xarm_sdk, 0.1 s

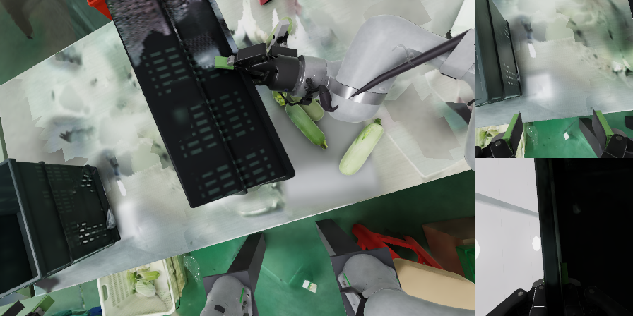R 674 -14 450, 30 88 37, -7 40 -91, 14. L 270 550 467, 47 2 -88, 1 -100 -2, 87. Camera 418 -84 857, 13 20 -97, -24 -94 -22
right.set_servo_cartesian([673.9, -14.2, 449.9, -68.1, 10.3, -14.8])
right.set_gripper_position(132)
left.set_servo_cartesian([269.8, 550.4, 466.9, -178.9, -28.1, 0.2])
left.set_gripper_position(848)

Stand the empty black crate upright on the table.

right.set_servo_cartesian([670.3, 58.1, 471.8, -83.4, 2.4, -17.5])
right.set_gripper_position(0)
left.set_servo_cartesian([269.6, 550.2, 466.9, -179.0, -28.1, 0.2])
